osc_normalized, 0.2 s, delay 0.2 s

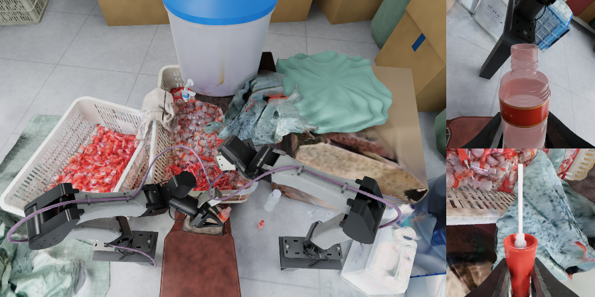R 277 -76 571, 73 1 -68, 63 38 68, 16. L 58 2 487, -26 -85 -46, -84 -4 54, 29. Camera -164 -1 1324, 50 0 -86, 3 -100 2

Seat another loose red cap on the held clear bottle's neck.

[-0.166, 0.004, 0.040, -0.096, -0.099, 0.174, 1.00, 0.000, 0.000, 0.000, 0.000, 0.000, 0.000, 1.00]
